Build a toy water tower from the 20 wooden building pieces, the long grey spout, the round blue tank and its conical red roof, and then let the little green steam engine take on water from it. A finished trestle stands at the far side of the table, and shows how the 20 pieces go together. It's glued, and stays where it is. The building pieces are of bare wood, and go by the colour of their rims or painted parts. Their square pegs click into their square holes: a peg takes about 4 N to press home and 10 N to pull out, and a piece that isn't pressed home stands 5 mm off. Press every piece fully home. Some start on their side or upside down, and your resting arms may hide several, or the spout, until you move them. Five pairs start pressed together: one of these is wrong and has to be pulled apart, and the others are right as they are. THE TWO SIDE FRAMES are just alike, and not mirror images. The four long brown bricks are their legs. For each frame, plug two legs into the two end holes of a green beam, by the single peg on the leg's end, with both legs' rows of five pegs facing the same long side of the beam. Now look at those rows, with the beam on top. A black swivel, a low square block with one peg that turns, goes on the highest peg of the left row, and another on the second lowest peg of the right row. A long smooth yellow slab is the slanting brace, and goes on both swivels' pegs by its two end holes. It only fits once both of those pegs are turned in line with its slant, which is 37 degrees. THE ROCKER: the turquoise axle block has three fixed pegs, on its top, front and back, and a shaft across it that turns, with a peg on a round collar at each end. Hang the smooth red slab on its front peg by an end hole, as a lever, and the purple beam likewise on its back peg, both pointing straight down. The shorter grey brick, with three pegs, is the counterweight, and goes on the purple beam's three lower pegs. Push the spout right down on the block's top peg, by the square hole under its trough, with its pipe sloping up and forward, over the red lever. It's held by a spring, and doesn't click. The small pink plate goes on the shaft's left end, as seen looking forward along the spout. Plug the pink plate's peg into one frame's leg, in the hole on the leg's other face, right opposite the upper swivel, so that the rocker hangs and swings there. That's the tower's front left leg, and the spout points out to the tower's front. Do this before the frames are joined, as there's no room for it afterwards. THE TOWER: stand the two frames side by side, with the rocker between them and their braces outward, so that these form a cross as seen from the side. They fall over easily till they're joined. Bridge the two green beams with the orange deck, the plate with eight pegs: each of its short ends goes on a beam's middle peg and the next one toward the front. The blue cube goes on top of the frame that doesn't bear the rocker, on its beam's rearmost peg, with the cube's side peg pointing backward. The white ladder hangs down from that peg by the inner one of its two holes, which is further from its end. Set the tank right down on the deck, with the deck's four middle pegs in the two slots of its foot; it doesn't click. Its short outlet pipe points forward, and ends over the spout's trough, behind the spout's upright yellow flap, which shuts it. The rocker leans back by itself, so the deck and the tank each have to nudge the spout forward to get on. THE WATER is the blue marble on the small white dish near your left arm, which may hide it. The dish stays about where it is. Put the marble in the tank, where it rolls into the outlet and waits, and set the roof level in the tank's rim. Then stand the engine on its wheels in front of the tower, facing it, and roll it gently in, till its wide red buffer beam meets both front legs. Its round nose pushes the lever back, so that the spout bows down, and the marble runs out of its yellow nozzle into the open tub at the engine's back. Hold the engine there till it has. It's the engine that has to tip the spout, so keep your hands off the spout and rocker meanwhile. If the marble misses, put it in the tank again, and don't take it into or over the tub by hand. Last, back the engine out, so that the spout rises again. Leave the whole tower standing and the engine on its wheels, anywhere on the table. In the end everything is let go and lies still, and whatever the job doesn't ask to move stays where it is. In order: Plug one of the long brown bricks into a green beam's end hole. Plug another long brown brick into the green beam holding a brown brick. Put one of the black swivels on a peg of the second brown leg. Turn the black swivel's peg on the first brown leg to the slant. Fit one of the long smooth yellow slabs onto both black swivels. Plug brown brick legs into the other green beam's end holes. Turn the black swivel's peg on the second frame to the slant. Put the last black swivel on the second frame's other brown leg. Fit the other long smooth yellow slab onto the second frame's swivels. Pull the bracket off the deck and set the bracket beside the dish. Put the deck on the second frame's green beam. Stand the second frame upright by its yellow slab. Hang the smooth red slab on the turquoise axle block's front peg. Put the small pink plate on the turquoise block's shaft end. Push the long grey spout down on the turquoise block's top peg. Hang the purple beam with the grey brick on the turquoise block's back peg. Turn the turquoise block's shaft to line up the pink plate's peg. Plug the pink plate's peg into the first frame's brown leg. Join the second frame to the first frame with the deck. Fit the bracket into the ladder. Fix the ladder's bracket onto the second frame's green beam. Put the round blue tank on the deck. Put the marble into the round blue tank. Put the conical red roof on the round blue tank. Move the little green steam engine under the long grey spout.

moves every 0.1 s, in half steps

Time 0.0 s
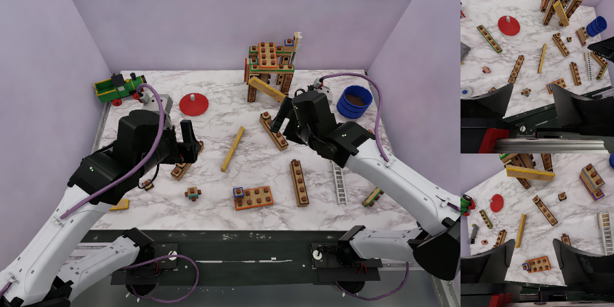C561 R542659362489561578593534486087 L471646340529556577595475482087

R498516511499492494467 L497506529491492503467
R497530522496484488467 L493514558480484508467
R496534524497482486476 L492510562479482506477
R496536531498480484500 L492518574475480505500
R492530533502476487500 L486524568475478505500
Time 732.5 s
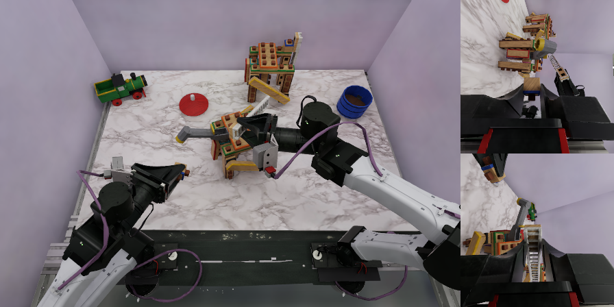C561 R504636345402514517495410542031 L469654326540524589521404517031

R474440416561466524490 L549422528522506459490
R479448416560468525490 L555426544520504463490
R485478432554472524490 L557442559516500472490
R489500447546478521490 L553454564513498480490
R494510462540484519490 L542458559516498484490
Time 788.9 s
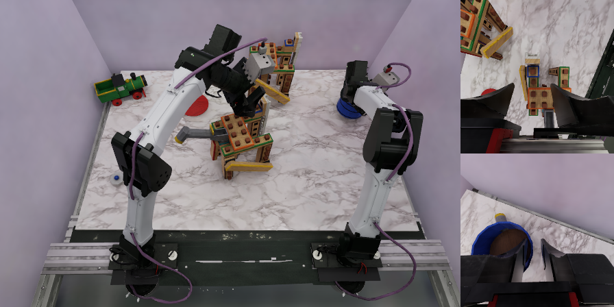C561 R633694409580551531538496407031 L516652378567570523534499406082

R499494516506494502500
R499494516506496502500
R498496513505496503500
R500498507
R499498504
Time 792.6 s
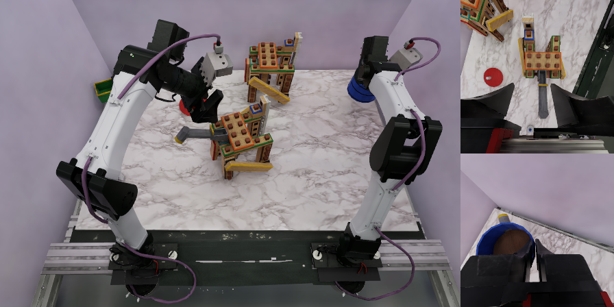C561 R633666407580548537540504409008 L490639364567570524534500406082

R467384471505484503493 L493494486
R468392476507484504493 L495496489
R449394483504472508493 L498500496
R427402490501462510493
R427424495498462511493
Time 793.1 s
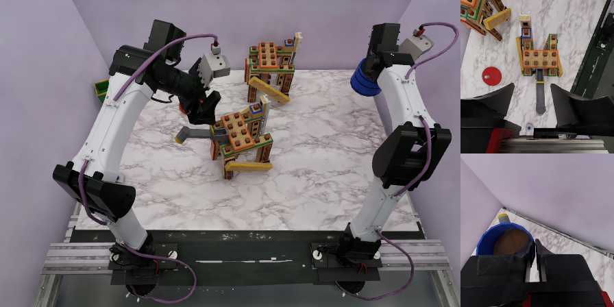C561 R629653405576548544548504412008 L489638362567570523534499406082

R415436501495454511493 L502502504
R411446503492448512493 L502502504
R403448505491442511493 L502502504
R395446507491438511493 L502502504
R389440505493436510493 L502502504
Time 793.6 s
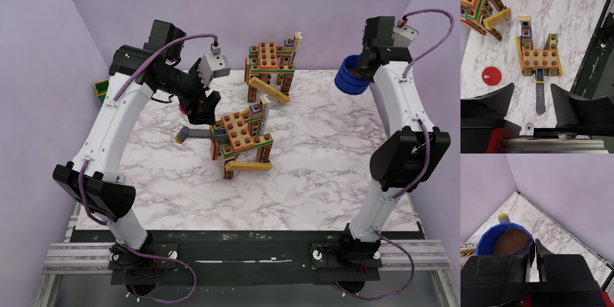C561 R615650407561556557569499428008 L489638362567570523534499406082

R388438502493434510493 L502502504
R389436498494434508493 L502502504
R387436492494434508493 L502500504
R388436488497434508493 L502502504
R386436484497432508493 L502500504
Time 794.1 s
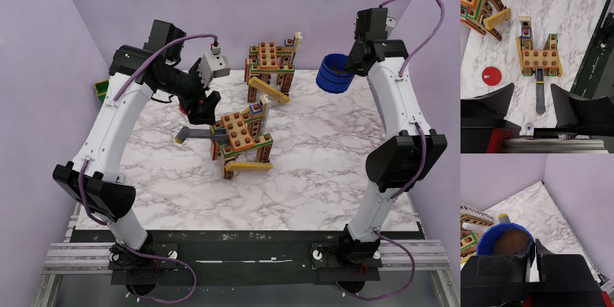C561 R599647409538562569589496454008 L489638362567570523534499406082

R386436480500432507493 L502500504
R387432475500432507493 L502500504
R386430472503432507493 L502500504
R387426468504430508493 L502500504
R386428465506430506493 L501500503
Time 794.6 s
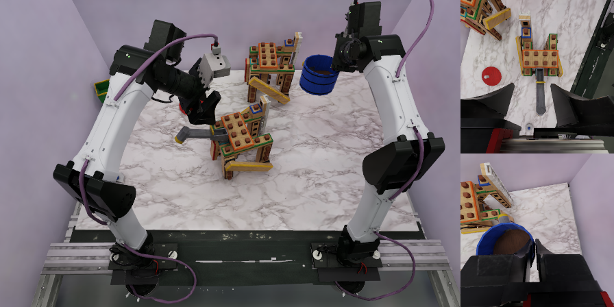C561 R583643408513565575599496487008 L489639362567570523534499406082

R388428459506430506493
R388426455508430506493
R389424450510430507493
R390422446512430508493
R392418442512430508493
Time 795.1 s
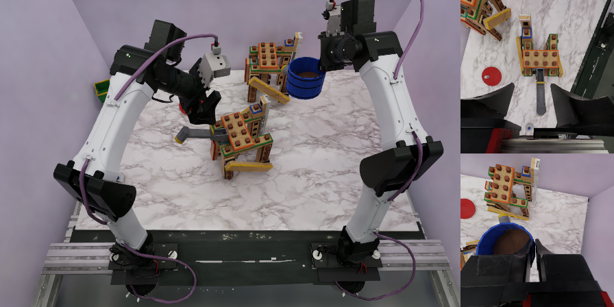C561 R567638404488566574598495520008 L489639362567570523534499406082

R391416440513428509493
R393418434513428509493
R395426430513428509493
R397430424513428509493
R397426420515428510493
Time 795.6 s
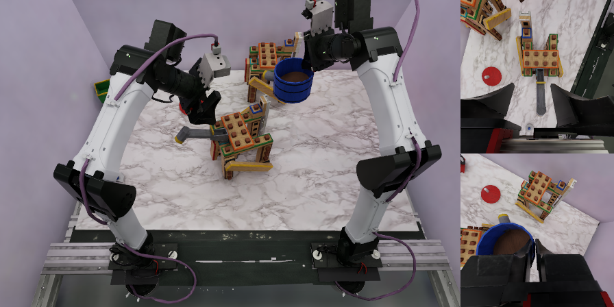C561 R552632398463563568586494551008 L489639362567570523534499406082

R401418415518428512493
R402412409520428513493
R404410405522428514493
R408410400522428514493
R410412397522428514493
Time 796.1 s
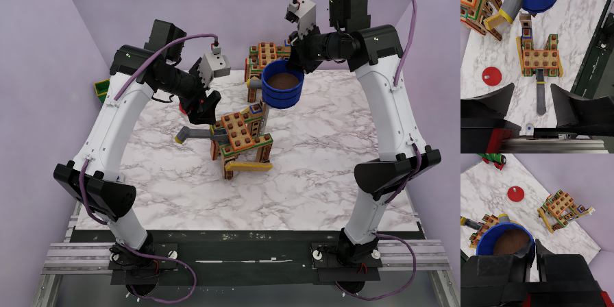C561 R538624390441557557564490576008 L489639362567570523534499406082

R413416392521428516493
R417416387522428517493
R420422385521428519493
R424420383521428519493
R420434389518426519493
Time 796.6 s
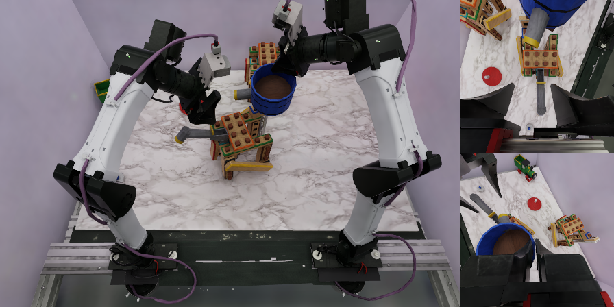C561 R526617379423550541537482591008 L489639362567570523534499406082

R417448397514426519493
R422490429500436514493
R430534461487448508493
R437570487476460503493
R448586499469470499493
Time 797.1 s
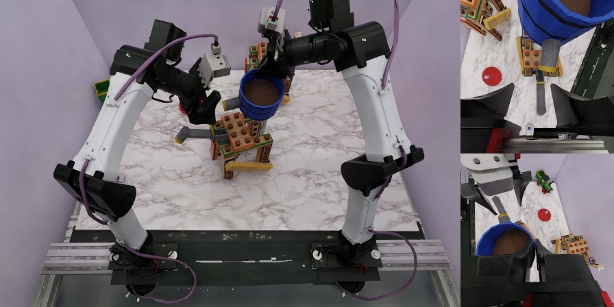C561 R516620376415548522515481597008 L489639362567570523534499406082

R453578498471476500493
R462552489476478503493
R467544481477480506493
R469532477478482507493
R469530477480482508493
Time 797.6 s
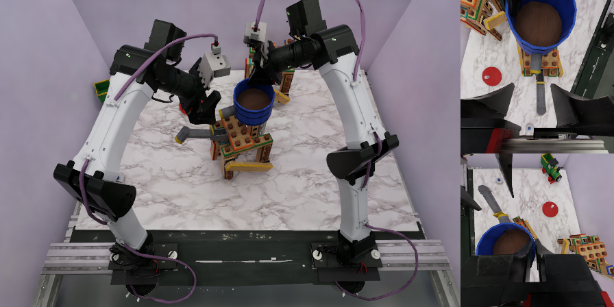C561 R512633382417554516512490599008 L489639362567570523534499406082

R469526475480482508493
R470526473482482509493
R471514468483484511493
R472516467485484512493
R471520468483484511493
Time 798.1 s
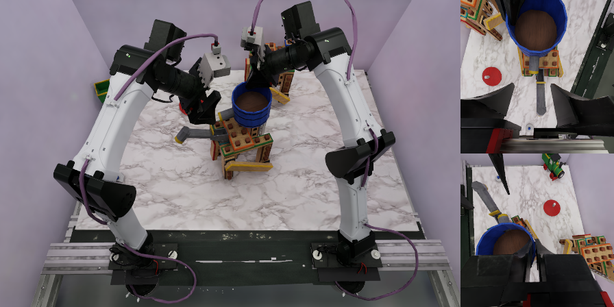C561 R511637383418555514512492599008 L489639362567570523534499406082

R469526470482484509493
R468526472480484508493
R468532469480484508493
R466538468480484508493
R466542468480484508493
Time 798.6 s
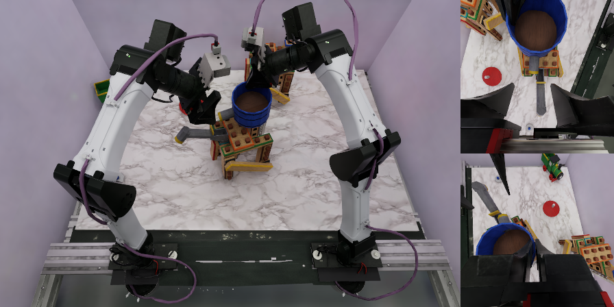C561 R511637383417554515512491599008 L489639362567570523534499406082

R466542468478484507493
R466542468477484506493
R465544470477484506493
R466544468477484506493
R466544468477484506493
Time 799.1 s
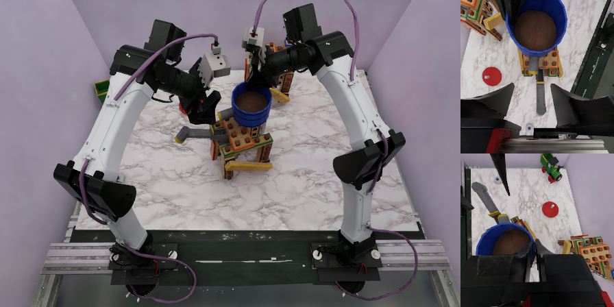C561 R511637383417553516512490599008 L489639362567570523534499406082

R466544468475482505493
R466544468475482505493
R466544468475482505493
R467544466475482505493
R467544463475482505493
R463548461472482506493
R463552458470480506493
R461556455468478508493
R458560451467478507493
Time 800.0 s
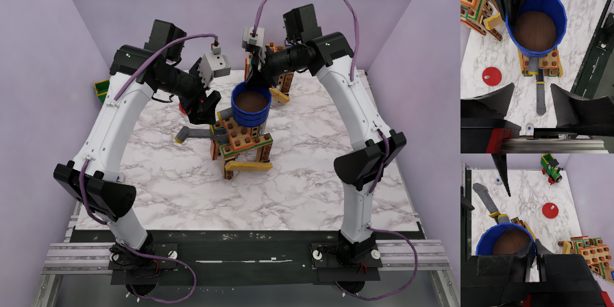C561 R511637383416552516512489599008 L489639362567570523534499406082

R458564448465476506493
R457568445462476506493
R455572441458474506493
R454574439458474506493
R453576437456474505493
